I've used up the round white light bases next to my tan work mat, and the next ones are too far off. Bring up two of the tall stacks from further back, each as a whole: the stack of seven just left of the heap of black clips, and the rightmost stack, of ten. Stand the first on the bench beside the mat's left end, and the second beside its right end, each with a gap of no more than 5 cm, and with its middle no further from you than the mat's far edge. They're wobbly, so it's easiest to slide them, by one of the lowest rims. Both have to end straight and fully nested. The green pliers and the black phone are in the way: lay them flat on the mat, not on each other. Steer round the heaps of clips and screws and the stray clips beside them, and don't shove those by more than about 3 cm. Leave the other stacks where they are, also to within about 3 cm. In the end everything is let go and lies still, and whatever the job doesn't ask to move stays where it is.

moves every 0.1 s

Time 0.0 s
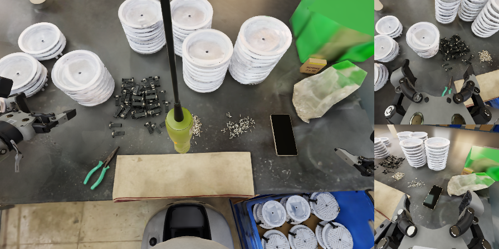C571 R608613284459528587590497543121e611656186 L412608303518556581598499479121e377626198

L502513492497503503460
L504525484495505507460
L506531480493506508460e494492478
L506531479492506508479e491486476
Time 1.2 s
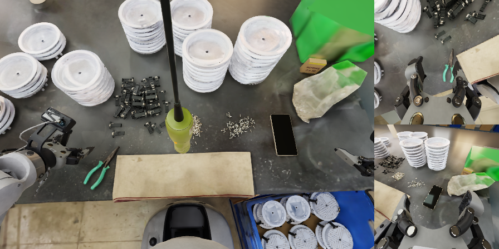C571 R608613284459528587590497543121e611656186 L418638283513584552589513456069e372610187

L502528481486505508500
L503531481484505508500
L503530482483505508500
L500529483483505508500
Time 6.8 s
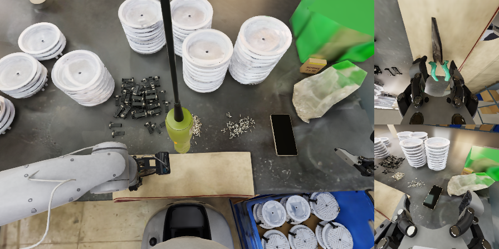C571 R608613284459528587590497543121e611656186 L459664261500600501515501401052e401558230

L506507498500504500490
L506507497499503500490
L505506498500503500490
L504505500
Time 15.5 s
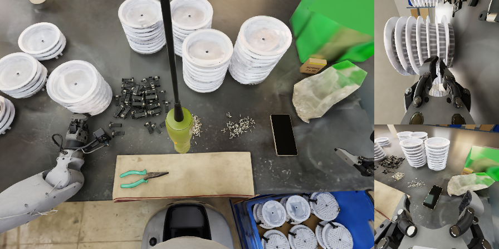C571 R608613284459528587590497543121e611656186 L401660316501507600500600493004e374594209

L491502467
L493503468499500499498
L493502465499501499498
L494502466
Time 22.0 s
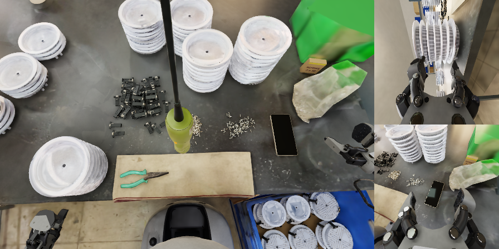C571 R606621290467544583594506534097e618648182 L402651233524508597498600492059e430609117

R490526512481504497500
R490524511482503496500e527459503
R492524511482504496500e527453505
R492526509481503496500
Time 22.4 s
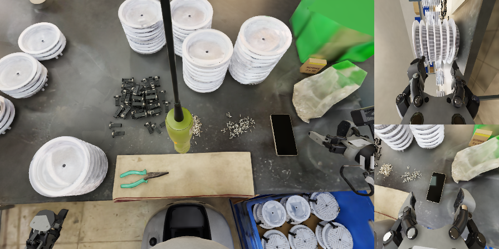C571 R602631294475566571596510525097e628632185 L402651233524508597498600492059e430609117

R493525509482503496500
R494524508482503495500
R494523507482502495500
R495523506482503495500
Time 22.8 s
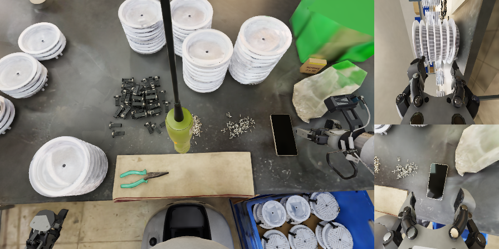C571 R600639297480581555598511519097e634617193 L402651233524508597498600492059e430609117

R496523506482503495500
R496524505482503494500
R498524505482504494500
R498525504481503494500
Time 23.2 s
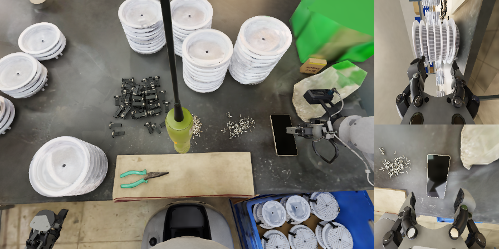C571 R597649299489594531599509510097e633595206 L402651233524508597498600492059e430609117

R499524503482503494500
R500516502489502495500
R500514502492502497500
R499515501491502498500
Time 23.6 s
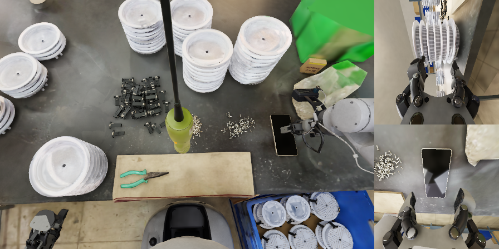C571 R597656300495599515600505505097e628585218 L402651233524508597498600492059e430609117

R499514501491502497500
R498511501493502498500
R499506501496501499500
R500505500496501499500
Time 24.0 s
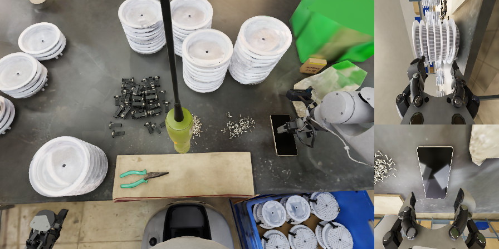C571 R597660301497600507600502503097e625582223 L402651233524508597498600492059e430609117

R499505500496501499500e492490510
R499506500496501499500e491489510
R501505501497501498500
R501505502497501499500
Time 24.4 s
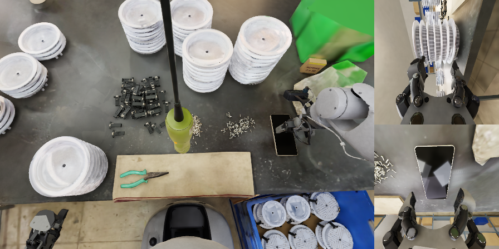C571 R596662301499600502600501501097e622579227 L402651233524508597498600492059e430609117

R500506500497500499500
R500504499
Re497495502
Re497495501
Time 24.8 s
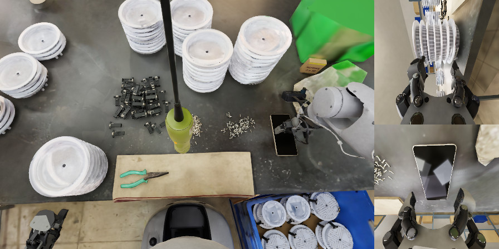C571 R596663300499600499600501501097e620579229 L402651233524508597498600492059e430609117

hold
hold
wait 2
R499509501
R498519502
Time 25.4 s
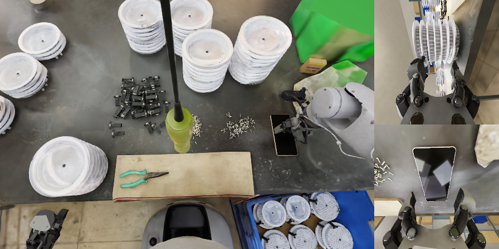C571 R596665301500600500600500501097e620579230 L402651233524508597498600492059e430609117

R499522499
R500519498
R500513499
R500509499
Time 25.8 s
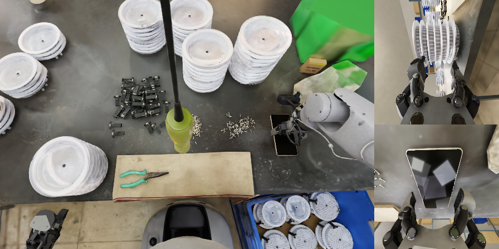C571 R596672301500600500600500501097e620581231 L402651233524508597498600492060e430609117

R500504499499501501464
R499502499499501501464
R500501500500500500477
R500501499500500500485
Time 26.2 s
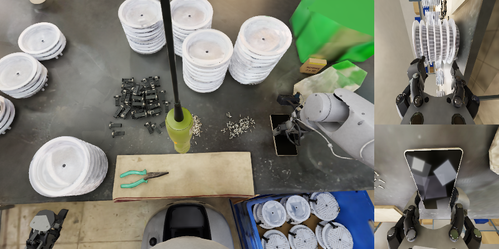C571 R596672301499600500600501500076e620581231 L402651233524508597498600492060e430609117

R500501499500500500485
R500501499500500500485
R500493499
R500486499
R497478499
R494474498e497485494
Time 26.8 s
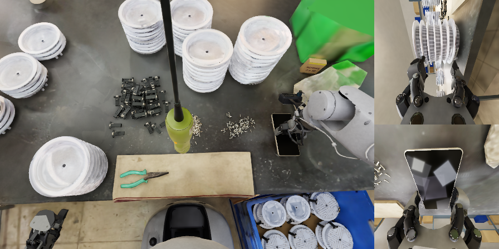C571 R595666300499600499600501500076e620579230 L402651233524508597498600492059e430609117

R495482499e497488497
R499492501
hold
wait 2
R494499496500496500490
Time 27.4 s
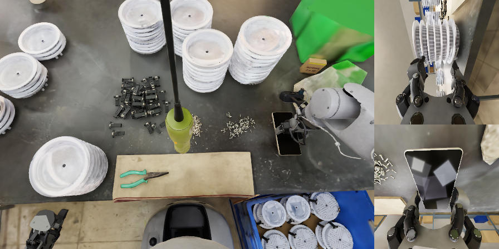C571 R594663300499600500600501500076e619577229 L402651233524508597498600492059e430609117

R487499492500491500490
R480500488500486500490
R476500486500484500490
R473499485500482500490
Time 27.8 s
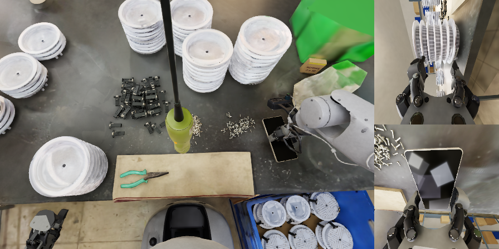C571 R586664294499600498598501521076e619575228 L402651233524508597498600492060e430609117

R473498486501481500490
R472498486501481500490
R472499485500482500490e493489501
R472499485500482500490e492488502
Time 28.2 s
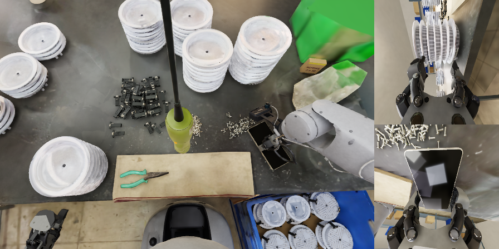C571 R574664287499600499589501546076e618572228 L402651233524508597498600492060e430609117

R473499484501481500490
R473499485501481500490
R472498485500482500490
R472499485500482500490
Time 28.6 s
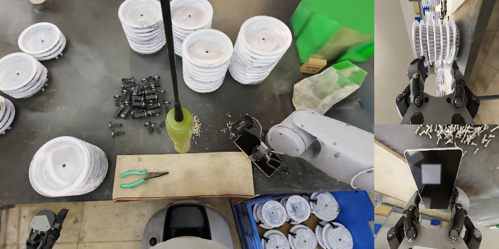C571 R564663280499600499573501568076e615569230 L402651233524508597498600492060e430609117

R472500485501481500490
R472500484501481500490
R472500484500481500490
R472500484500481500490
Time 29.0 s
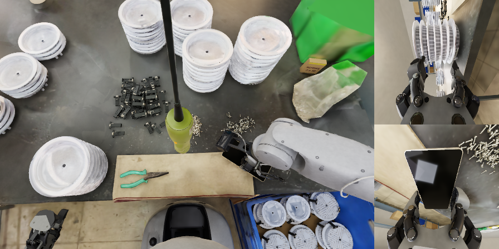C571 R553663274500600499552501585076e611567233 L402651233524508597498600492060e430609117

R472500484500481500490
R472501483500481500490
R473501484500481499490
R484501490500489499490
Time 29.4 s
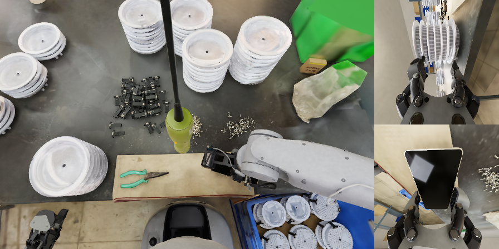C571 R543663267501600499530501595076e605565236 L402651233524508597498600492060e430609117

R485502492500491500490
R483502491500489501490
R483502490500488500490
R490502494500493500490
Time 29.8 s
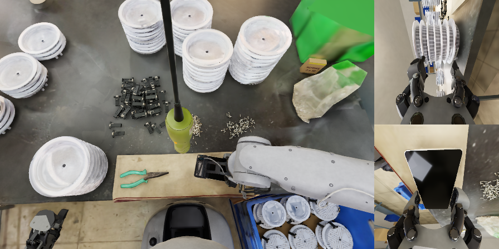C571 R537664264500600499517501599076e602564239 L402651233524508597498600492060e430609117

R493505496500495500490
R494507497500496500490
R494508496500496500490
R495506497500497500490
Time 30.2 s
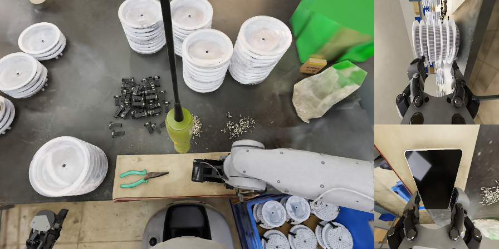C571 R535666263501600499511500599076e599564241 L402651233524508597498600492060e430609117

R496505497
R496505498500498501490
R496505498500497501490
R496505497
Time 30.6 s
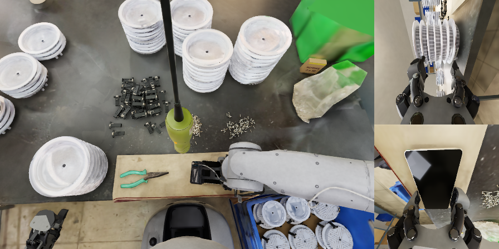C571 R534668262500600500509500600076e598565242 L402651233524508597498600492060e430609117

R497504497499498500490
R498502499
hold
hold
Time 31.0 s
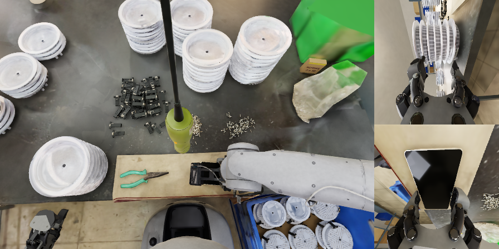C571 R534669261500600499508501600076e598565243 L402651233524508597498600492060e430609117

hold
hold
R499500500501500500518
R500500500501500500518
R500500499500500500514
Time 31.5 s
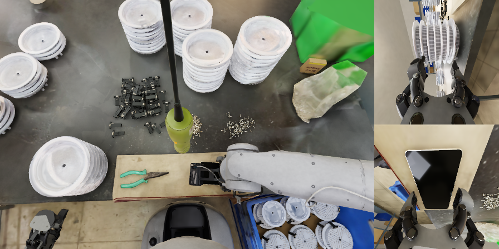C571 R533669261500600499507501600092e598565243 L402651233524508597498600492060e430609117

hold
hold
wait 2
R503486505
R507472510501500500500
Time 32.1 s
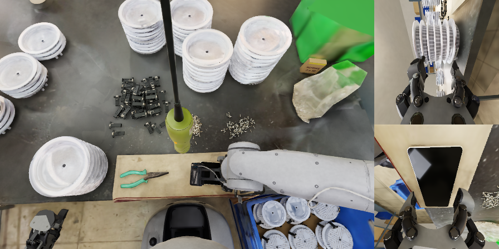C571 R534665262501600498507501600093e599564241 L402651233524508597498600492060e430609117

R516465526509499501500
R524465536514497502500
R525474534514498502460
R523483530513499502460
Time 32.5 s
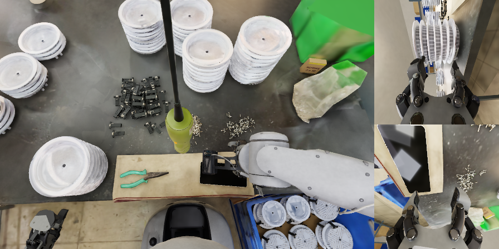C571 R543654275498599516503484599070e608563231 L402651233524508597498600492060e430609117

R522488526511498502460
R513493515506499501460
R513494516508499501465
R518493525512498501480
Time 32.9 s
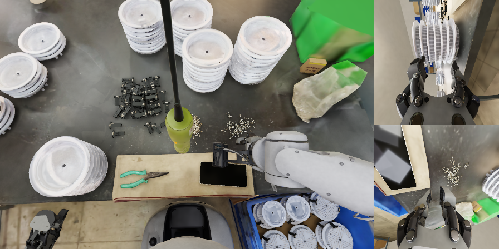C571 R549650285496595530500470595017e615566226 L402651233524508597498600492060e430609117

R519493524511498502494
R519495524512498502500e521523485
R521496527514498502500e522527484
R516498520510498503500
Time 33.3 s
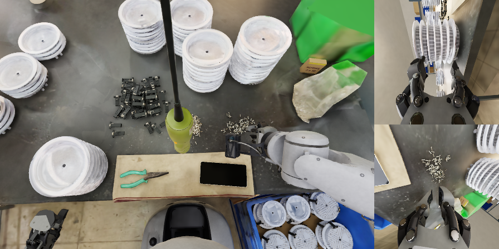C571 R557647296492588548497452588014e623575220 L402651233524508597498600492060e430609117

R517500520510498503500
R520499527514497502500
R516501519510499502500
R516502519510499502500
